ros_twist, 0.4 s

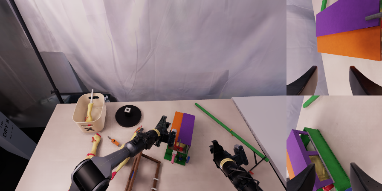R 243 -294 175, 73 -8 -68, -66 -33 -67, 45. L 376 -80 189, 61 -58 -55, -53 22 -82, 44. Camera -63 51 894, 70 -1 -71, -3 -100 -2

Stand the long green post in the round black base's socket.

right_twist: {linear: {x: 0.034, y: -0.079, z: 0.047}, angular: {x: 0.33, y: 0.10, z: -0.61}}
right_gripper: {position: 0.045}
left_twist: {linear: {x: 0.030, y: 0.005, z: 0.036}, angular: {x: -0.01, y: -0.71, z: -0.06}}
left_gripper: {position: 0.045}
